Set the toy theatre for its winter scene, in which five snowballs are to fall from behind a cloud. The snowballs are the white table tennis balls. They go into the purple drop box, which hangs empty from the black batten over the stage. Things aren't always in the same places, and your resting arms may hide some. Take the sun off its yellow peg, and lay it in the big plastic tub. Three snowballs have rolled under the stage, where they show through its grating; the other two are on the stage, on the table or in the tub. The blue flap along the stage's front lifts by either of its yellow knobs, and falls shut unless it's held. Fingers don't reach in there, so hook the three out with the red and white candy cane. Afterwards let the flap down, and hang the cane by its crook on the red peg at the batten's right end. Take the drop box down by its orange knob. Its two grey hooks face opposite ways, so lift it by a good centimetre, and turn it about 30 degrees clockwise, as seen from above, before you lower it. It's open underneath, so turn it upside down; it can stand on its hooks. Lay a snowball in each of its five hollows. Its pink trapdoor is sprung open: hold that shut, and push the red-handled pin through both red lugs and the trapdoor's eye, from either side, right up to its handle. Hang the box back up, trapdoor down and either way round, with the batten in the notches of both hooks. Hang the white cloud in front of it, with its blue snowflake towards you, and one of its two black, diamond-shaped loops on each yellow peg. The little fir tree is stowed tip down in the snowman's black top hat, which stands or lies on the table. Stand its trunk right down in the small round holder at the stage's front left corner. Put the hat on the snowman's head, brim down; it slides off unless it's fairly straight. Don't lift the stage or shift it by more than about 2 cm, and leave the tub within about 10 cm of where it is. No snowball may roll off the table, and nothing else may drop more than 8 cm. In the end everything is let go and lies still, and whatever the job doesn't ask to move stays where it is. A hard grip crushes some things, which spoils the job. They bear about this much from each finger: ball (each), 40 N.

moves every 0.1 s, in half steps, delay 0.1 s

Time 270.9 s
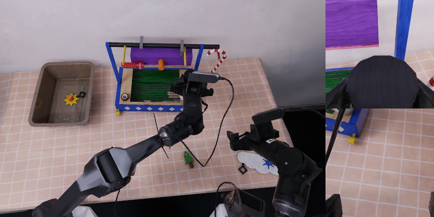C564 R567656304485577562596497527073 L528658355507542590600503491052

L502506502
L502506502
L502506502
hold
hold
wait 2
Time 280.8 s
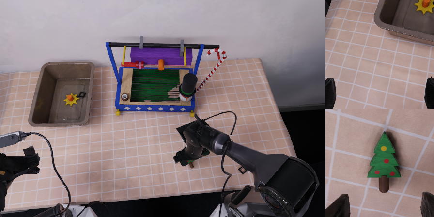C564 R533697290507599488590499543059 L398648281468575558592511538080

L447506484500472496500
L443504483500472494500
L433502481502470494500
L433498481502472494500
L429494480504474494500
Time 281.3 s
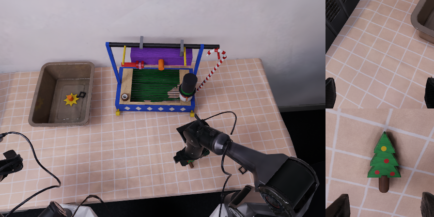C564 R533697290507599488590499543059 L386649275457576549581509558080

L424490478504476494500
L420492476504476494500
L437494481504482496500
L447496486506488496500
L449494488506490496500
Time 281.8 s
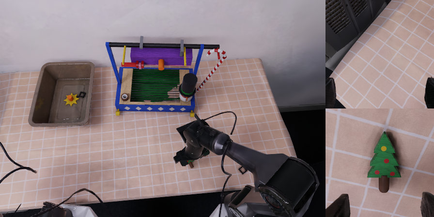C564 R533697290507599488590499543059 L373647270451576542570506571080

L451492488506492498500
L457494491506494498500
L464496493506494498500
L468496495504496498500
L472496496
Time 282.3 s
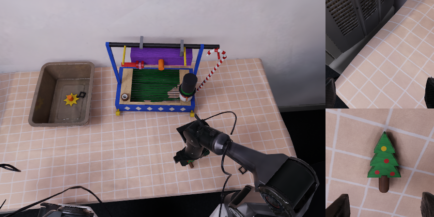C564 R533697290507599488590499543059 L365646267449575542567504574080

L472496496504496498500
L474498496504496498500
L474498498504496498500
L478498498
L484498501
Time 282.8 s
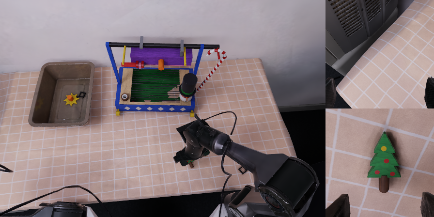C564 R533697290507599488590499543059 L362646265449575541566503575080

L488498501
L488500503
L488500503
L488498503
L492498501
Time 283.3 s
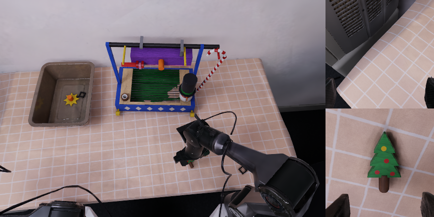C564 R533697290507599488590499543059 L361646265449575542565503576080

L494498502
hold
hold
hold
hold
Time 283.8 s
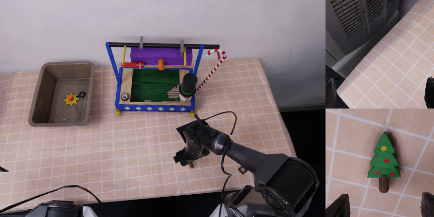C564 R533697290507599488590499543059 L360646265449575542565502576080

hold
R502520498
R502536496
R504544494
R505546492
R505540490
R507536491
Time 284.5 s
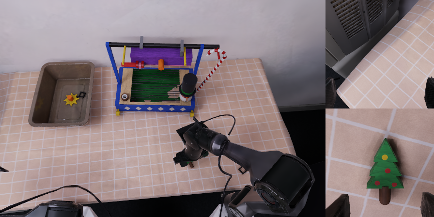C564 R533703290506599490590499543059 L360646265449575542565502576080

R507530491
R507528491
R507526491
R507528491
R507526491
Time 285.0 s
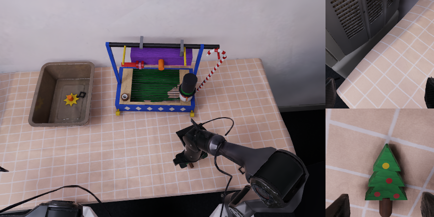C564 R533706290506599490590499543059 L360646265449575542565502576080

R507520491
R507514491
R507512491
R507510489
R507508491496500498495
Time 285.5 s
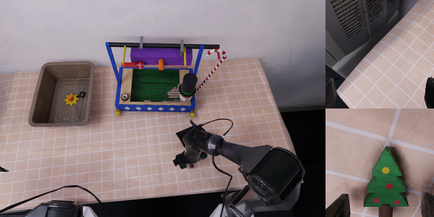C564 R533709290506599490590499543059 L360646265449575542565502576080

R504504494498500500495
R502502498500500500492
R500502500500502500492
R498500500500502500492
R500500500500500500492
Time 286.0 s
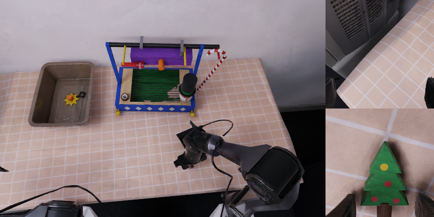C564 R534710289507599489590498543047 L360646265449575542565502576080

R500500500500500500492
R500500500500500500492
R500500500500500500492
R500500500500500500492
R500500500500500500495
